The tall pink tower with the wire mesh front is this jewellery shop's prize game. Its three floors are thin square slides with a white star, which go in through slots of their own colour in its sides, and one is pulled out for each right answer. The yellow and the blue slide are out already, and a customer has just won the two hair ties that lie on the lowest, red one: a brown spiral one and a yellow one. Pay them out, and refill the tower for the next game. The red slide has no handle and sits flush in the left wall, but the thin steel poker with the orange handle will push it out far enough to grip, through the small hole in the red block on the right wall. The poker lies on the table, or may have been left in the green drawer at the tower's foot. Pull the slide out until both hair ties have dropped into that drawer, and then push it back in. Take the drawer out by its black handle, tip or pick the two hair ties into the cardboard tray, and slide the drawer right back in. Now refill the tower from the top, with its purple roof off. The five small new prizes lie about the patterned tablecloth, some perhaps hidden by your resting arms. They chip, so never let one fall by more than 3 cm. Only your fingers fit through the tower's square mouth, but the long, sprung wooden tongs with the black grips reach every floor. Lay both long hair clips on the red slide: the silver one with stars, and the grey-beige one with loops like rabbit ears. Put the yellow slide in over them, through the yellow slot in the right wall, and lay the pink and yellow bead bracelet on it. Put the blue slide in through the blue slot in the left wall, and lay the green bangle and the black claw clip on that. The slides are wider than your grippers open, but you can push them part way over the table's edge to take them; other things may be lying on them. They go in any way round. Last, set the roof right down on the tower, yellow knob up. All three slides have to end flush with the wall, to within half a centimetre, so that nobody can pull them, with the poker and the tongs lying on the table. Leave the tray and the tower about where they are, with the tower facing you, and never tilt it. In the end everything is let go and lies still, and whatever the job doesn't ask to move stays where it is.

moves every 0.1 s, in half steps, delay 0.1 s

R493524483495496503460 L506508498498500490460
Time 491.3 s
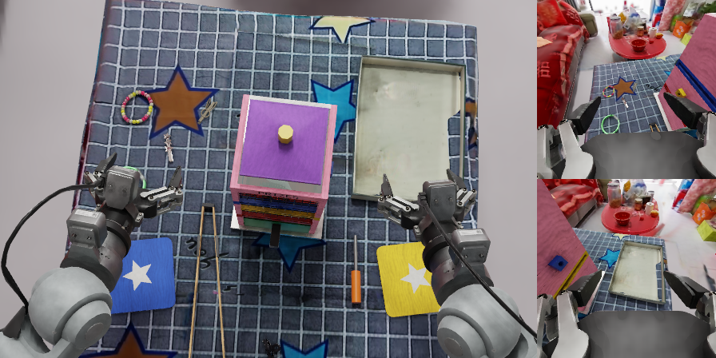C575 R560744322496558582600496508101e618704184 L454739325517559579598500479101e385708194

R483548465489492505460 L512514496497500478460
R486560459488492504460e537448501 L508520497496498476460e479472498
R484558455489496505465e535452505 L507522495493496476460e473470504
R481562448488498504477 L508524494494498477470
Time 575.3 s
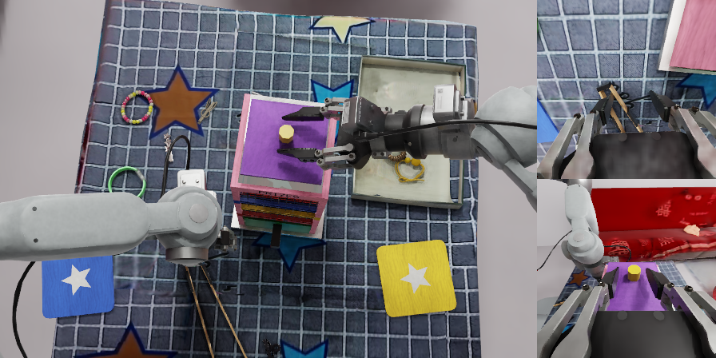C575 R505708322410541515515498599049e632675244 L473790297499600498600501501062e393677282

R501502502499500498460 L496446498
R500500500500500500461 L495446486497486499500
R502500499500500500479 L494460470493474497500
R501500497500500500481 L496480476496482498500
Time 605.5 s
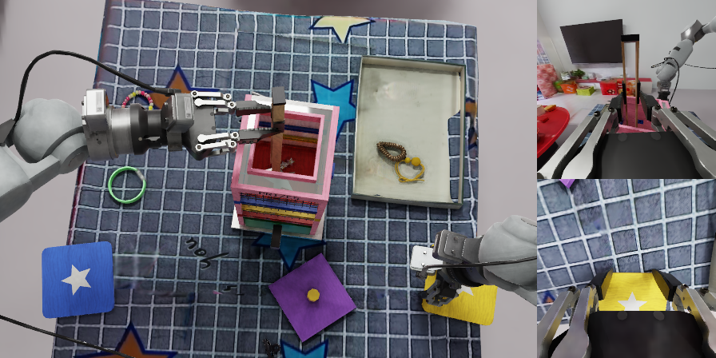C575 R573793283485599505522499597070e638665229 L505705329599512511511498401028e372667259

L500506500
hold
hold
hold
L500500500500498500514
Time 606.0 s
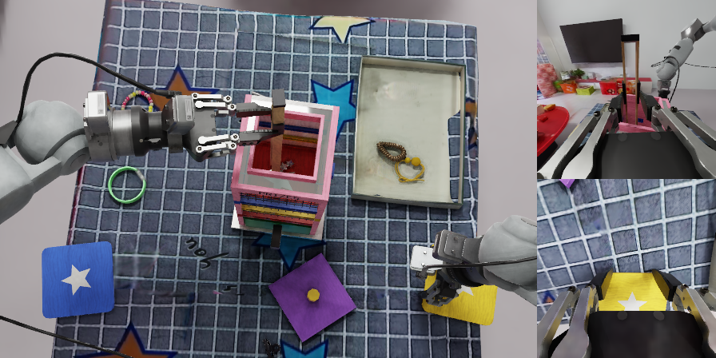C575 R573793283485599505522499597070e638665229 L505706329599513511511498401028e372667259

hold
hold
L498500501500500500493
L498500501500500500490
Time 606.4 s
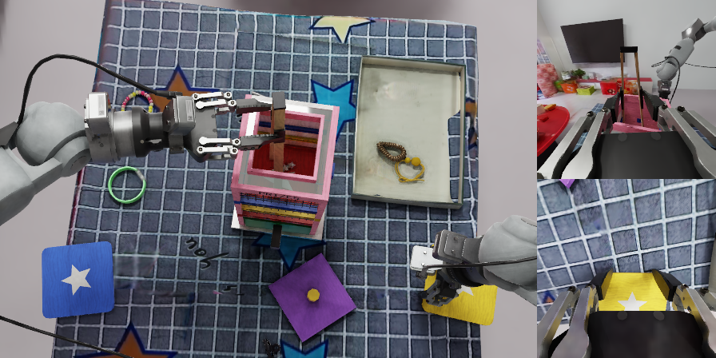C575 R573793283485599505522499597070e638665229 L505706329599512512512498401039e372667259

L498500501500500500493
hold
hold
hold
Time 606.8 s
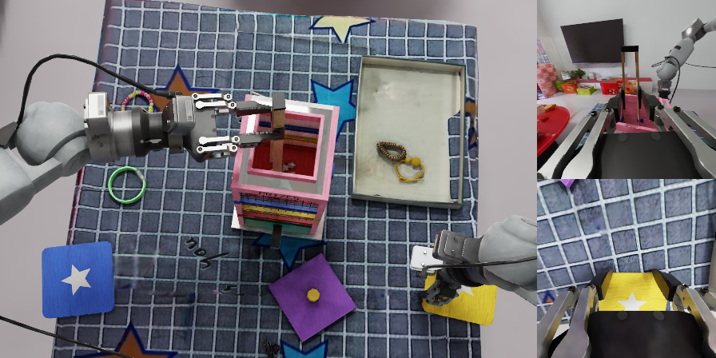C575 R573793283485599505522499597070e638665228 L505706329599512512512498401034e372667259

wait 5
R504468509497502502460 L500472500
R509438516495504506460 L499444498
R526448538492508513470 L503426493
R541476545488510518488 L504428492
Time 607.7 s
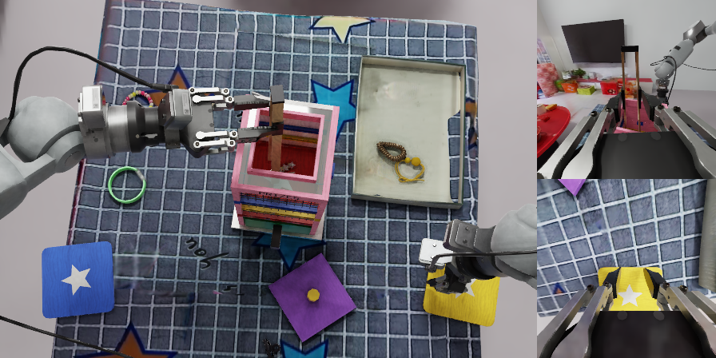C575 R575786285480598500525505597032e638663227 L504698329598513512513497401034e371665257

R561492550487512516500 L503432491
R560494548487514519500 L503428491
R558494545489518522500 L505424489
R551498538491516516500 L503434491
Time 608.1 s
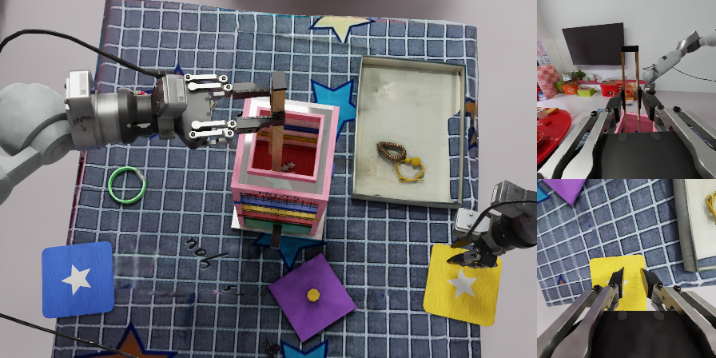C575 R587784293465594493532519593030e638663229 L505685327598513512512497401034e369661254

R540500526493516515500 L503436493e494498487
R525500519496518519500 L503430493e495498489
R528504512497520517500 L503430493
R523504506499520516500 L501430494
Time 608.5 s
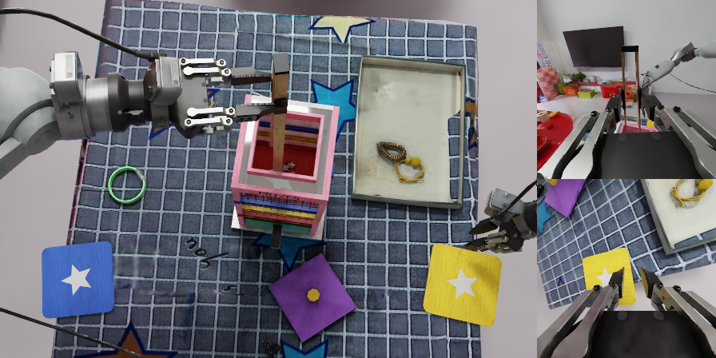C575 R594784298454589495542526587030e638665231 L505672326598513512512497401034e368660252

R518502505499520516500 L502426496
R519504504499520516500 L502420496
R511502502500510510500 L501450497
R512504499500512510500 L495454506504496502500
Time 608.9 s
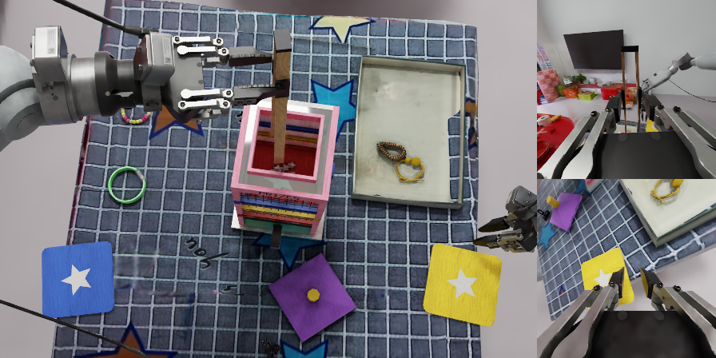C575 R597785299446584501550531581030e638666229 L505659326599512512512498401034e368657252

R507500503501520516500 L489444515502494506500
R513506498500520514500 L487432516506494505500
R516506499501522516500 L474462535508484511500
R512504499502526520500 L461492552507476517500
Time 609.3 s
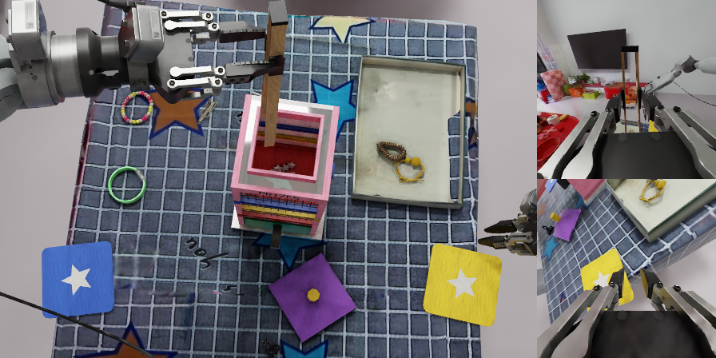C575 R599784301437577511557536574030e638667228 L501650330596518519519501402034e367655251

R513508494500520514500 L467496540506482513500e495504486
R511508492501518512500 L472514534506482508500e493510483
R505504497503522515500 L470536541505476507500
R509506492502520513500 L472544534503478505500
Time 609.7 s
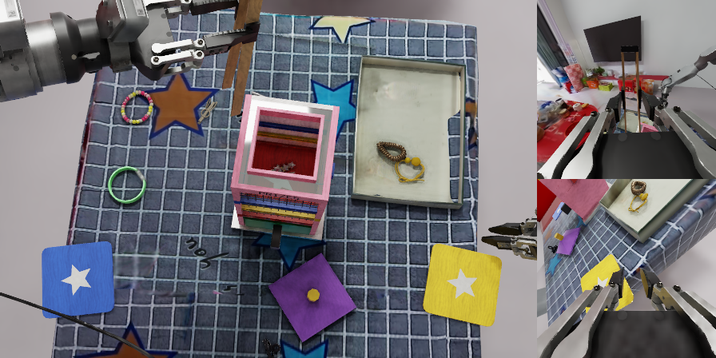C575 R601785301432570522563541566030e638668226 L494652339591524533533506406034e366655248

R508508490499518513500 L478550528501480502500
R507506493500520514500 L479560529501478502500
R505506489503520515500 L481566528501478502500
R499506488501512509500 L489542512500488500500
